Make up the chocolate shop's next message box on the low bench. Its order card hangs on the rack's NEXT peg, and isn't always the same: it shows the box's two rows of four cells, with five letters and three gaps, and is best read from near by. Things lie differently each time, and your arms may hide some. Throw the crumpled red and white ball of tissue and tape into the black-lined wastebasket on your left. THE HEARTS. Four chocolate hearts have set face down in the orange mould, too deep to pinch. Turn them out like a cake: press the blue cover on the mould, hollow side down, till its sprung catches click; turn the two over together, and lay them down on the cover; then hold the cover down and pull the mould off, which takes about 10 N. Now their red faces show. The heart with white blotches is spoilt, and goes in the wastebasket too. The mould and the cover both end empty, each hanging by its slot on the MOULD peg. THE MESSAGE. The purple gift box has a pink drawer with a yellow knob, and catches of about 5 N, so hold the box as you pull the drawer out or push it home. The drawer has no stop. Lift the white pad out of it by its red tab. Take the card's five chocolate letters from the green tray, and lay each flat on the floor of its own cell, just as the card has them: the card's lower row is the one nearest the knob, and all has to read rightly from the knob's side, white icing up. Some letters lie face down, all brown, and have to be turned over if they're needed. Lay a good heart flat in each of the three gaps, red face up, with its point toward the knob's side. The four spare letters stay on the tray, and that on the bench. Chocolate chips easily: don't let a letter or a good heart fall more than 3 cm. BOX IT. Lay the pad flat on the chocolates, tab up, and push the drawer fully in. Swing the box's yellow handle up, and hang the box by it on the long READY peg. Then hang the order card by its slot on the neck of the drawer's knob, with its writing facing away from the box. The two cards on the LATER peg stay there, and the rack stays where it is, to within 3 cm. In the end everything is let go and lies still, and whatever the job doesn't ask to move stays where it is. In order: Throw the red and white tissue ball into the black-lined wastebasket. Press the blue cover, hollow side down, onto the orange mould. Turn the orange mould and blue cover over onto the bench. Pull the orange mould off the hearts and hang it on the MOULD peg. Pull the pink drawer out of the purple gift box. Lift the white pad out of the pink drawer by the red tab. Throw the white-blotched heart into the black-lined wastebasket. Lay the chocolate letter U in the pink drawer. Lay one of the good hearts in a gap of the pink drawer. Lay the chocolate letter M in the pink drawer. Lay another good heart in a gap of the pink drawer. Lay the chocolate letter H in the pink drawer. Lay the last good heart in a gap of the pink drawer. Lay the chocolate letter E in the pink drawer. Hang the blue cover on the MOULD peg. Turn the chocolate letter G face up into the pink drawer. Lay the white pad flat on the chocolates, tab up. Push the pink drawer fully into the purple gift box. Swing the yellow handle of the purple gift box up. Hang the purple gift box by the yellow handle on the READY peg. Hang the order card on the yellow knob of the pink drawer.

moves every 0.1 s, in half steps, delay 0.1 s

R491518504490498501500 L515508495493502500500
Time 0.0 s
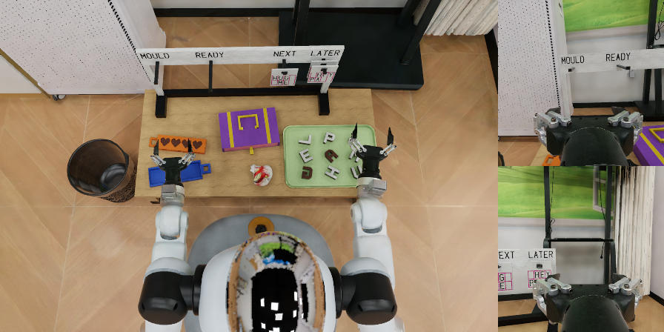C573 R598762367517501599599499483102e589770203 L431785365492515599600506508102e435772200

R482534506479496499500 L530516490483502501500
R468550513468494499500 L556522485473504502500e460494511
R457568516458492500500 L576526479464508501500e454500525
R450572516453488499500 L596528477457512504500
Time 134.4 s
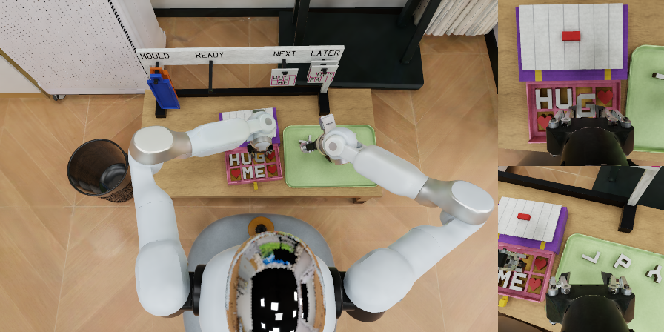C573 R555812366490594534596501527063e631718285 L507828360500600503600500509038e432715324

R498496511e494488513 L496502500e493520493
R497496505e500486507 L500504496
R498494508
R496496507
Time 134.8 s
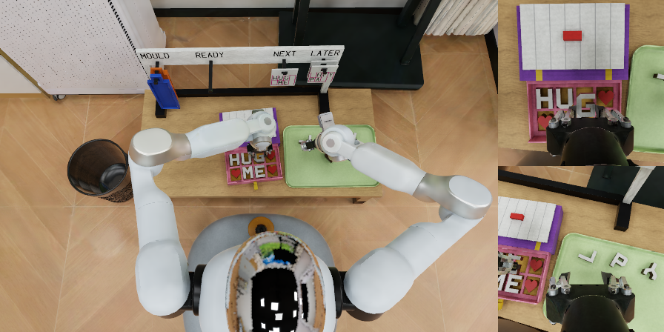C573 R556812366493594533597499525063e630717288 L507828360500600502600500510038e431717323

R496496507
R498498503
hold
hold
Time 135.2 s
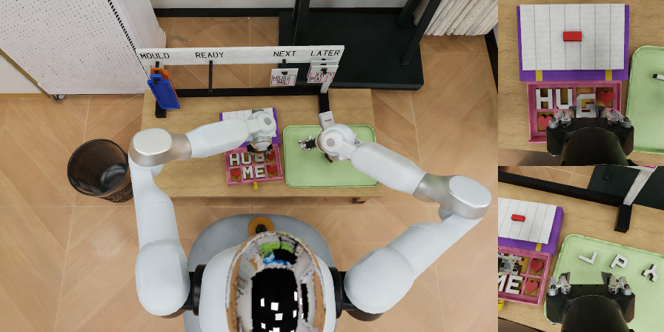C573 R555811367492594533597499525063e630717288 L507828360500600503599500510038e431717323

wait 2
L498514503
L498524508
L499526506e499548486
L501522503e497558482
L506520494
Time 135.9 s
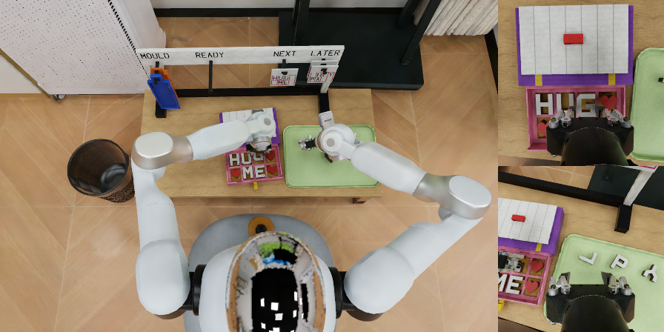C573 R555811367492594533597499525063e630717288 L506832362499600503600501510038e432722322

L504514498
L503512499e500530488
L504512498e499536486
L504514493
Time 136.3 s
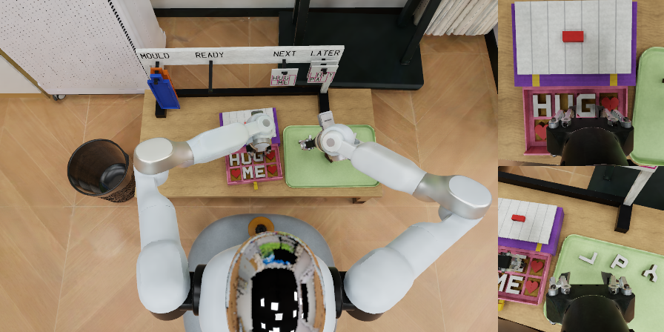C573 R555811367492594533597499525063e630717288 L506835362499600503599501510038e431728320

L501512498
L502506501
L503502499
hold
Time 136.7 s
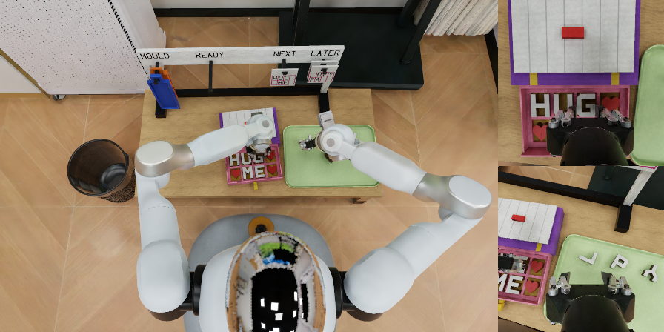C573 R555811367492594533597499525063e630717288 L506837361499600503599500511038e431731319

hold
hold
hold
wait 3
L501500498500498500514
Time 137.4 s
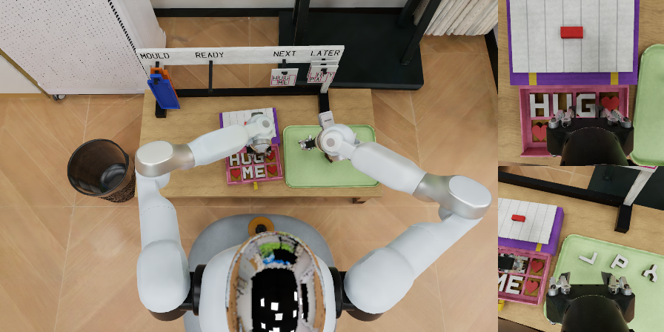C573 R555811367492594533597499525063e630717288 L506837361500600503599500510038e432731319

L501500498500498500508
L500500500500500500505
Re499464513
Re498456518 L501482498e494510494
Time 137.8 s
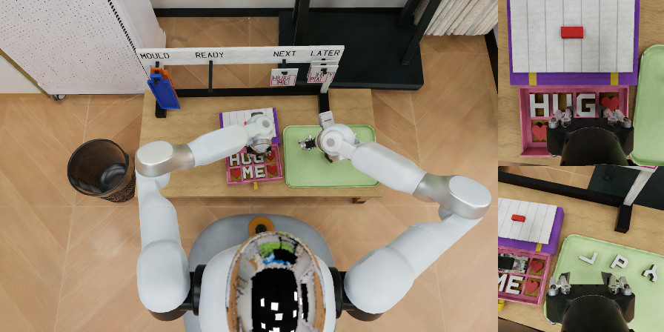C573 R555811367491594533597500525063e630716288 L506837361500600503599500511045e431731319

R507496504 L500462500e489504495
R484502507 L502444501505512496500
R468508511499504502500 L498434503510524495500
R440510522499506502500e455478562 L457442504513534494500
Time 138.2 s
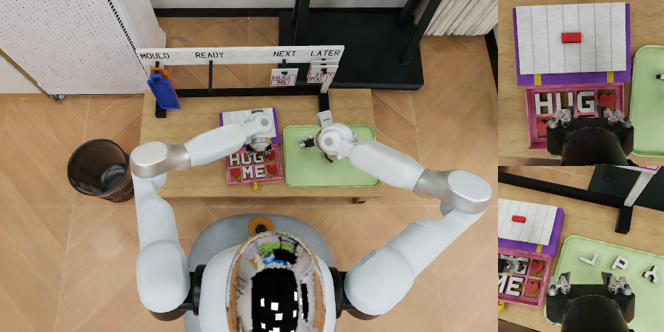C573 R553811368492594533597499525063e628713292 L506829361500600505600499505045e426730317

R426512532500506500500e438478577 L422456504517542492500
R415510542502504497496 L387474503519542493500
R413514545501508498500 L387482496516544493500
R406516545501508498495 L385484495516542493500e391426437
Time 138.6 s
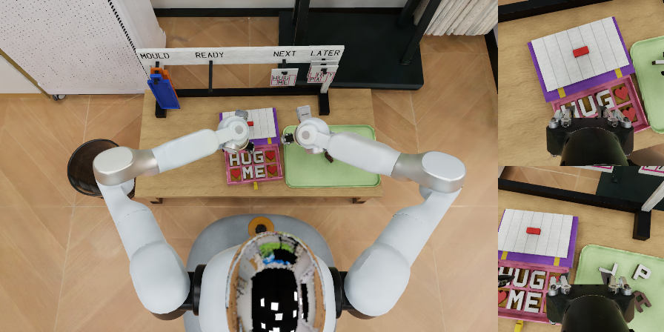C573 R536814374493594533598500521061e615714305 L489821364509598516596495474045e406721310

R410516548501508498500 L384484497519542493500e405390444
R410516548501508498500 L376484499518544497500
R414514552504508498500 L374488498517542496500
R417508550504508498495 L387490496513538494500
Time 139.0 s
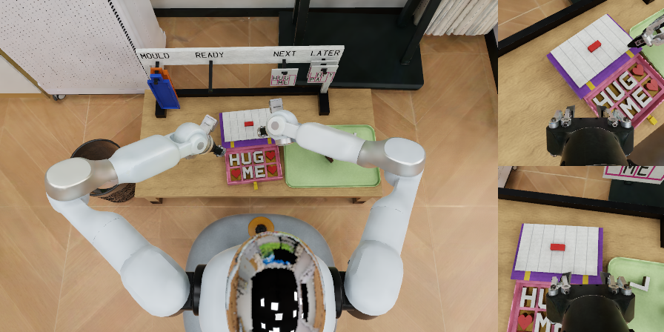C573 R514818382494594533599501516058e596720316 L466818365522594525581496442045e387705297

R424504547502508497495 L393490498513534494500e452452433
R445498544504508498500 L417490505512524496500e472458457
R462494538505506496500 L431494505508516498500
R492494528505504496500 L468496502503508499500
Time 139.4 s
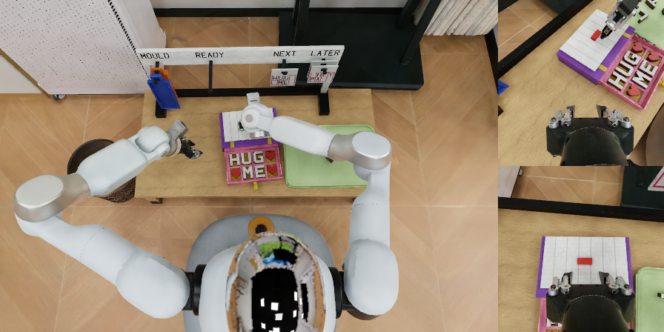C573 R498820388495595532599502511053e579723321 L448816364532591527565499424045e378698284

R502492520 L486498503
R513492517
R511492516
R512492515
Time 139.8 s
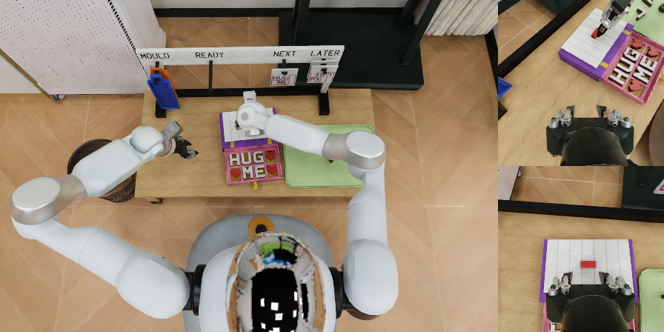C573 R496820389496595532599501510053e576723322 L446816364532591527564500423045e377697283

R512492515
R509492512
R503494507
R502498504
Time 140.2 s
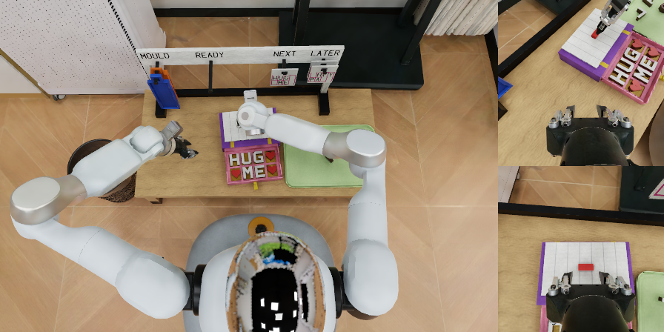C573 R497819390497594534600500510053e576722323 L446816364532591527564500423045e377697283

R502498501
hold
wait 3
R498516511
R496532521
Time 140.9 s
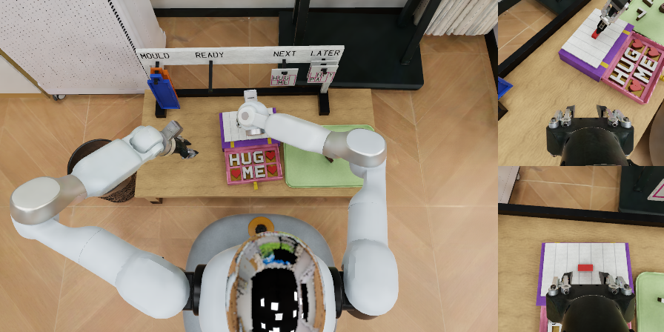C573 R497819391496594534599500510053e575722323 L446816365532591527564500423045e377697283

R501542514
R504544505
R503530499498502499493
R501516498498502499493
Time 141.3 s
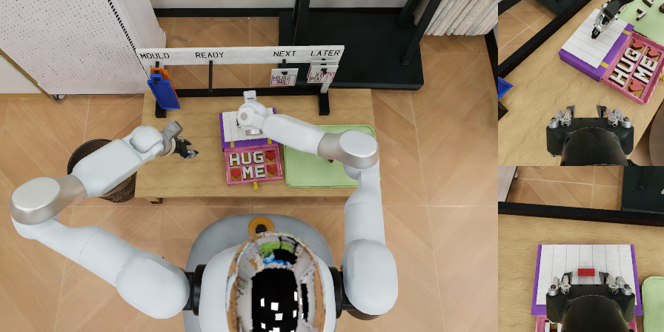C573 R497826393497594534600500510052e572724322 L446816365532591527564500423045e377697283

R499504502500500500474
R498504499500500500477
R501504498500500500485
R501504498500500500490
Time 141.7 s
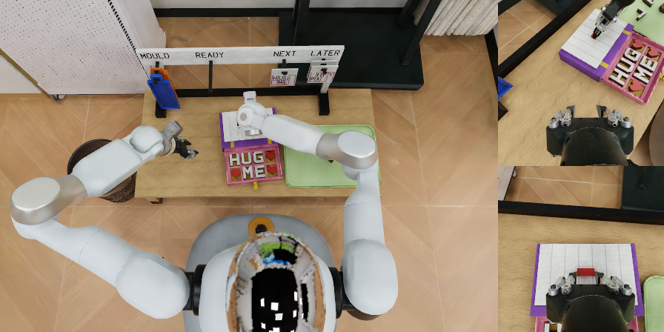C573 R497827394497594534600500509035e571725322 L446816365532591527564500423045e377697283

R501504498500500500490
R501502498500500500490e498492503
R502486492e507484504
R501470487
R501476456
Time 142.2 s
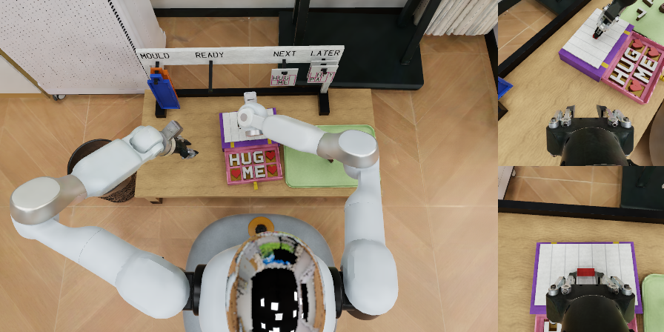C573 R498825392497594534600500509035e573723322 L446816365532591527564500423045e377697283

R503490427502498501490
R504506390
R506510372502496501490e560536471
R504510371e555542468
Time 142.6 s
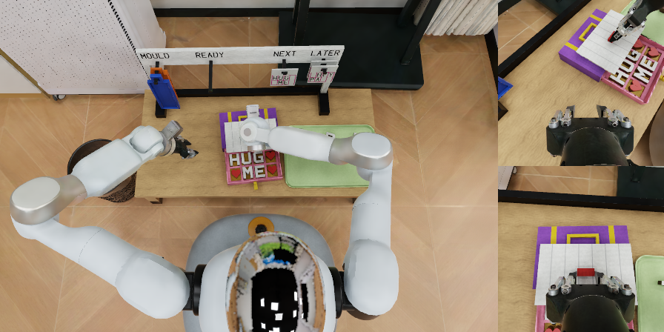C573 R500824378498593536600499508035e581724321 L446816365532591527564500423045e377697283

R497512371498496503490
R497504406
R500506427
R502502466
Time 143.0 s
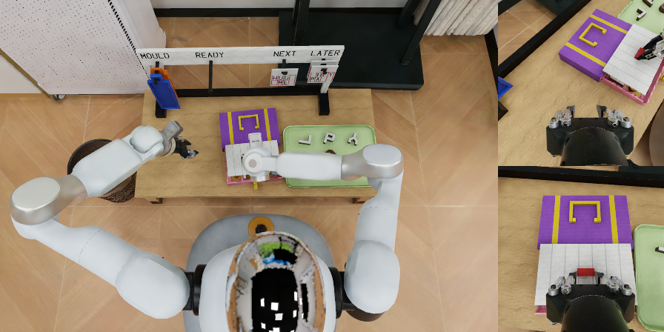C573 R501825356497593536600500510035e589729316 L446816365532591527564500423045e377697283

R499500486
hold
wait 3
R500510504
R499520506
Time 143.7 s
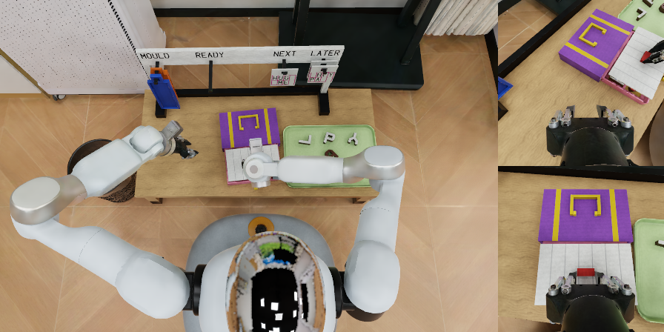C573 R501826353496593536599500511035e590730315 L446816365532591527564500423045e377697283

R501518503
R498516499
R497518501
R499516497
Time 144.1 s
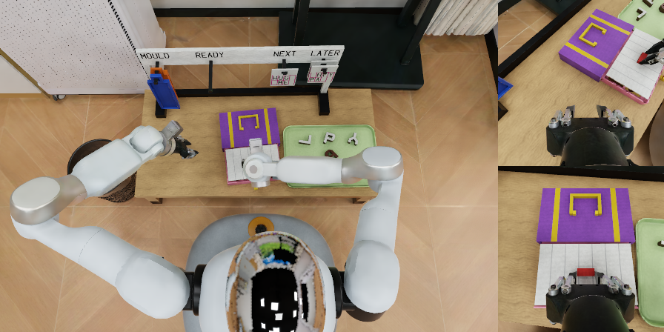C573 R501829354496593536599500510035e590731315 L446816365532591527564500423045e377697283

R502512497
R499510497
R499514497e493496503
R499516497e492496505
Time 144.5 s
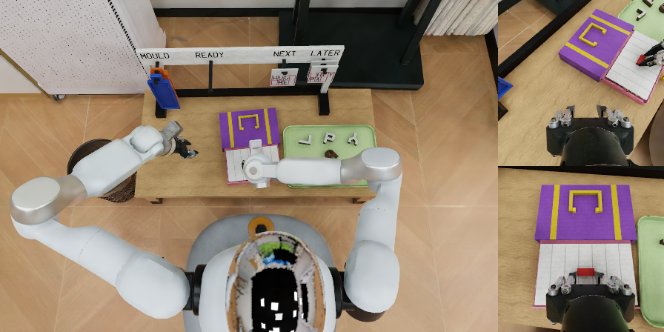C573 R501831353496593536599500510035e589732315 L446816365532591527564500423045e377697283

R501512503
R500510504
R499506502
R500504500
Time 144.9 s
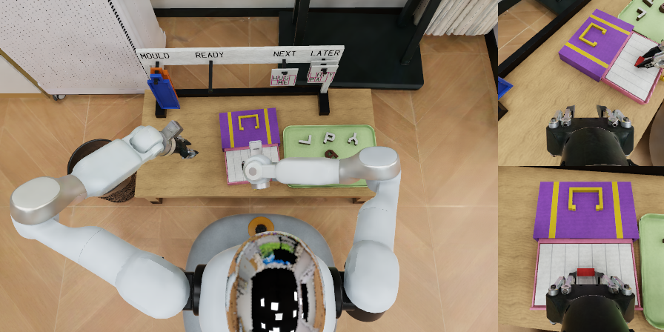C573 R501833354496593536599500510035e589732315 L446816365532591527564500423045e377697283

hold
hold
R500502500500500500515 L514506508498494496494
R500502500500500500515 L528512520496488495494
R498502499500500500512 L550520533490480494485
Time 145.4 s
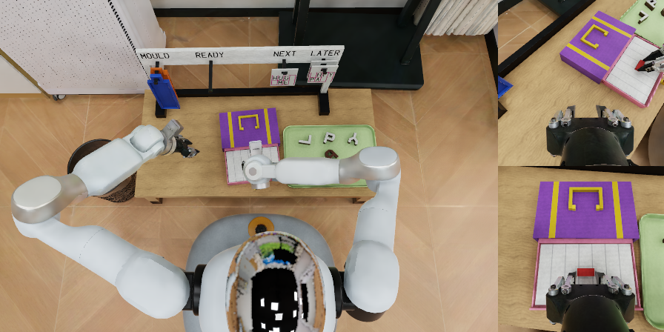C573 R501833354496593536599500510042e589732315 L447816366533590527567498426042e378698285

L565526543486474492488
R500480496 L576528552486470489480e557520575
R501456494 L580532554484466488485e564520575
R502458459502500501491 L573528557487468490482
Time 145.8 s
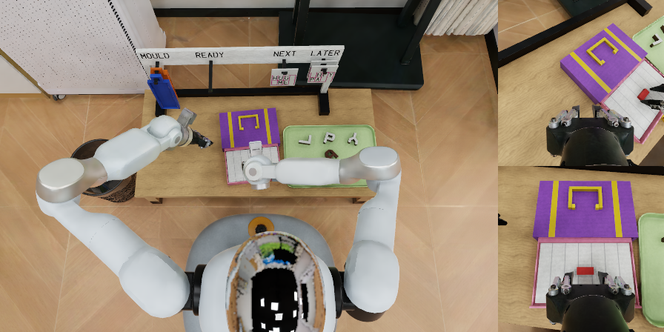C573 R502831353497593536599499510049e589731315 L462821375535591525581485443023e387702297

R502472424502500501491 L569524552487470490488
R503494392497498501488 L553518540490476494486
R505502388497496501492 L541514532493484496492e545504537
R506504407497498501493 L519508514495492497500e529486525
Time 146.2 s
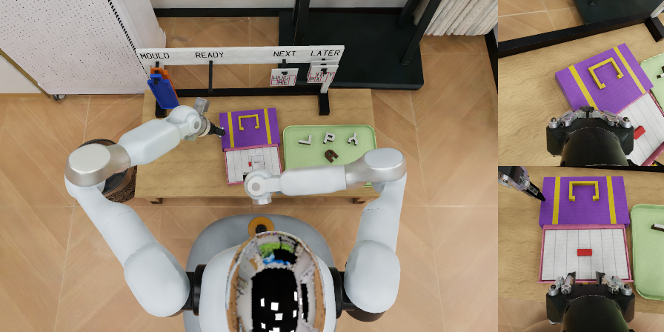C573 R503827339497593537600500509038e592731314 L475825384536590524589475462001e398707308

R505504428 L500504507
R501500463 L493502503
R501500484e496490507
Re496486510
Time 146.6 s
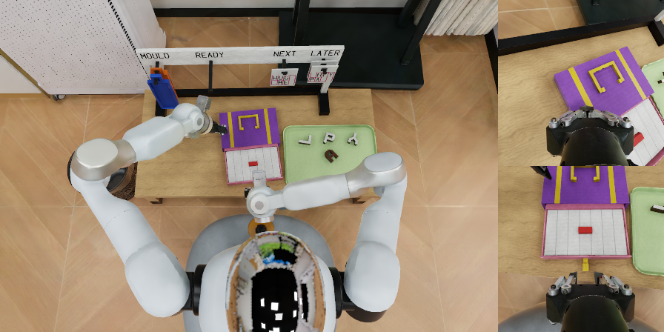C573 R504828327497593536600500510033e593734312 L476826386535591523590474464000e401706310

hold
hold
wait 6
R500520512504500500500 L502514504
R498540522507500500500 L504528509
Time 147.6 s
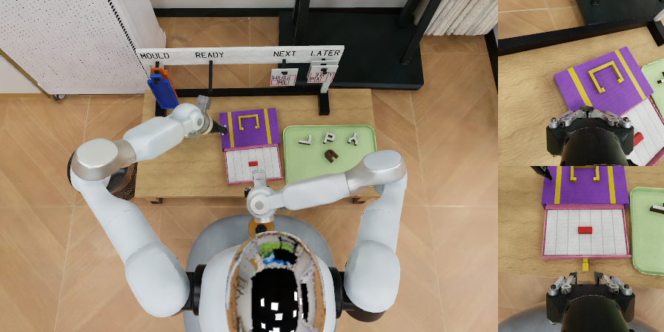C573 R503828327496593537599500510033e592733313 L476826386536590523590474464000e401706311

R503552525508502498500 L500530504
R502550527509502501500 L497522501
R502534527e488502504 L497514501e514486511
R504516528e490490508 L500512500e515482514
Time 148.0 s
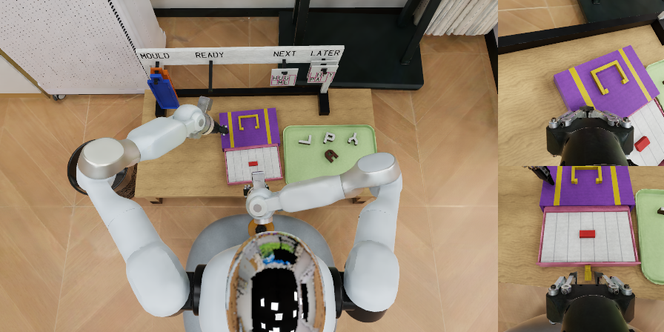C573 R502836332495591542600501510033e590735313 L477830387536590524590474464000e404708312

R499500547 L495514497
R500500554 L493516496
R497498569 L494516494
R497496581 L493516493e511490509
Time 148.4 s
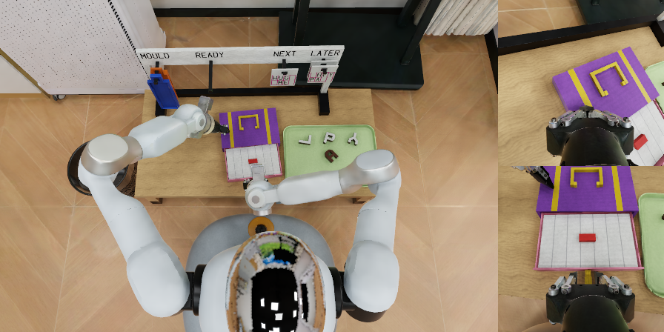C573 R502837340495591541599501510033e589733314 L477830388537590524589473464000e406706314

R499496558 L492516490e511486509
R501496559 L490516489
R495500565 L490516489
R501496559e495510497 L490516489
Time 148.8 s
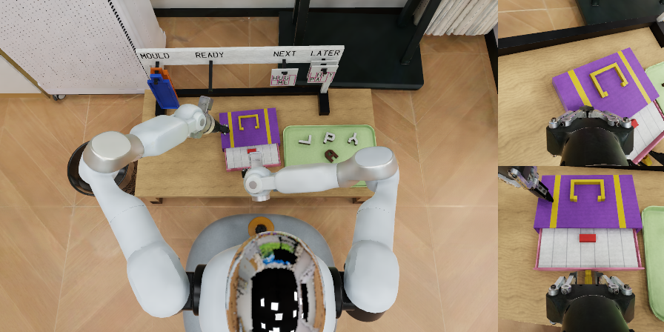C573 R501837351495591541599501510033e587732316 L478830388537590524589473464000e407704315

R502496553e496514495 L490516489
R500504545 L490516489e510488506
R502500550 L490516489e514486508
R502498534 L490516489
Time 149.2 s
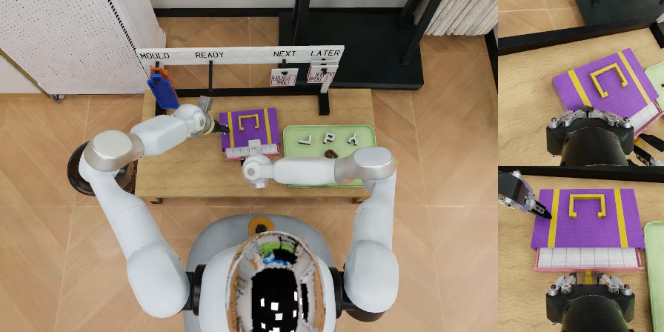C573 R500837361495591542599501510033e586733316 L478830388537590524589473464000e408703316

R503498530 L490516489
R499500528 L490516489
R501498529e496512495 L490516489
R502498523e499514494 L490516489
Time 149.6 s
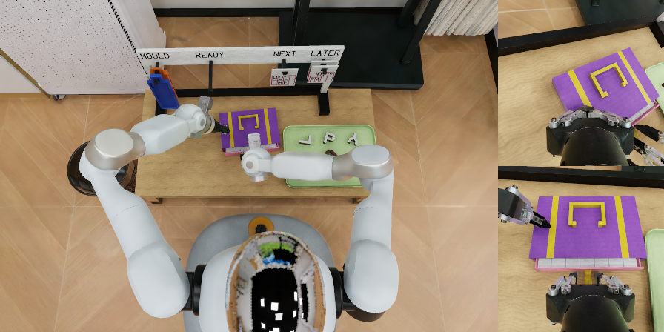C573 R499836366495591542599500510033e584732316 L478830389537590524589473464000e409702316

R504502517 L490516489e510490506
R505504515 L490516489e512488507
R503502518 L490516489
R502500520 L491516488
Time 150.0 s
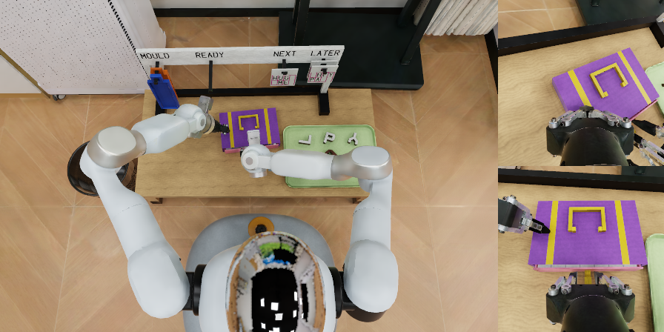C573 R499836369495591542599500510033e584734316 L478830389537590524589473464000e410700317

R505500519 L491516488
R505498515 L490516489
R504498509 L490516489
R503500507 L491516488
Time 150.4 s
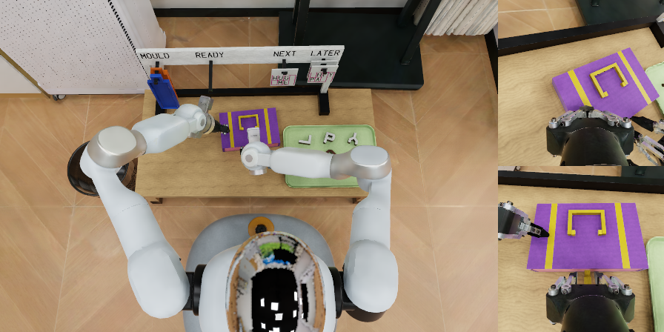C573 R499836371495591542600500510033e583733316 L478830389537590524589473464000e411700317

R501500506 L491516488
R504500505 L491516488
R504500505 L491516488
R502500504 L490516489
R502500504 L490516489
R502500504 L491516488
L490516486
L490516486
L490516486
R501484487 L490496486498492508514
R502468471 L490476486495486511513
R503454450497500501508 L501458491495482511528
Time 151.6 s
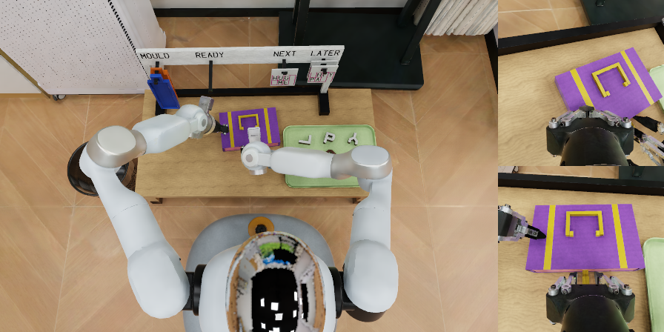C573 R500834371497590543600500509033e584733316 L476830388532591525592476468006e411699317

R507448439494500501508 L514448504497480512521
R544454452496500502514 L533462511495480511530
R577464463497500501510e587484466 L547480519495480511521
R604474472496502500513e598484455 L552496530496480514531
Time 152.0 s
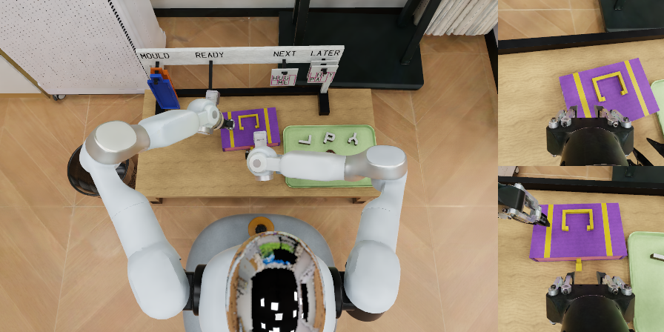C573 R508825363497591542600500507045e594729314 L479822389520595526597484484039e415694319

R601480470494502501509 L555502536496478514522
R606480474494502501513 L557506537497478512531
R605478475496500502509 L554506538497478512521e570562520
R609478476497502501513 L547506534497480512525e558572512
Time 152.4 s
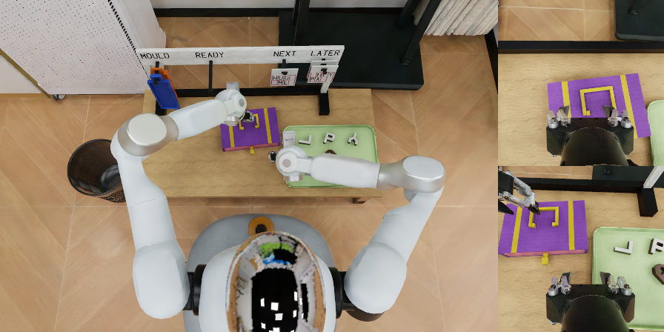C573 R530821359498592539600500505059e614723303 L489822396505597526600495500075e430698325

R608480473496502500509e582478421 L550508526496482507516
R605480475496502500513e574480414 L528504515498490503510
R606482476496504502510 L506502506e500532496
R606480476496502502514 L493502500e481538493
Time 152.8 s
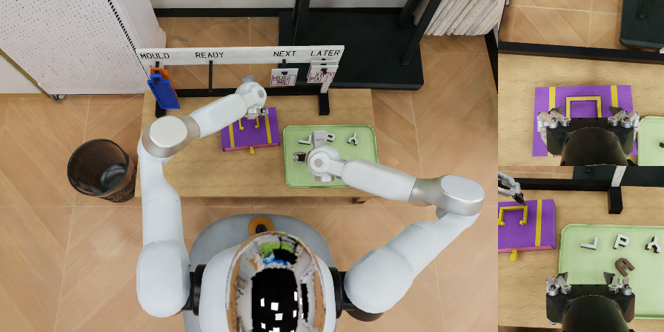C573 R554816356499593538600500503074e630717287 L497823401497597525600500509095e441707327

R610478478497502501509 L501506494
R606478481497502501513 L502502497
R607478479496504500509
R599480481497504501512 Le488532493
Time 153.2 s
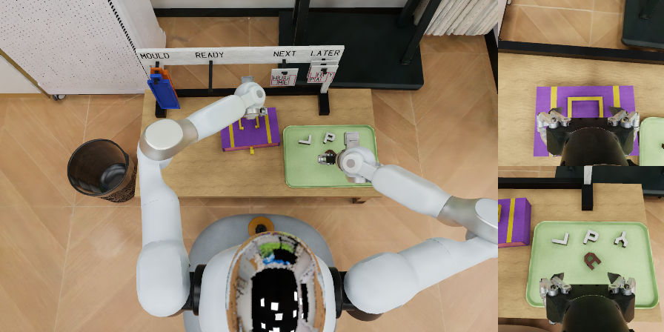C573 R577812352500593535600500502089e641709270 L496823400497597524599500510095e438711326

R591482486498504499508 Le486536492
R568488488498502499507 L504504493
R545490492
R519496493
